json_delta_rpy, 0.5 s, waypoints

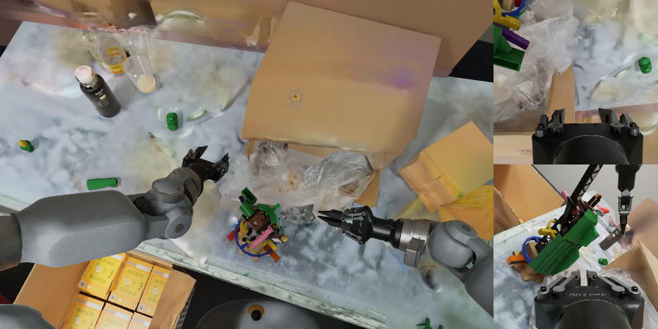R 356 -159 209, 35 86 -38, 75 -1 66, 11. L 516 99 256, 66 -29 -69, 39 92 -1, 56. Camera 151 36 1158, 34 -1 -94, -4 -100 0

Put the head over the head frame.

{"right": {"position": {"x": 30.9, "y": 44.5, "z": 38.3}, "rotation": {"roll": 4.5, "pitch": 23.2, "yaw": 15.1}}, "left": {"position": {"x": 111.2, "y": 109.5, "z": -127.7}, "rotation": {"roll": -7.0, "pitch": -16.3, "yaw": 22.4}}}
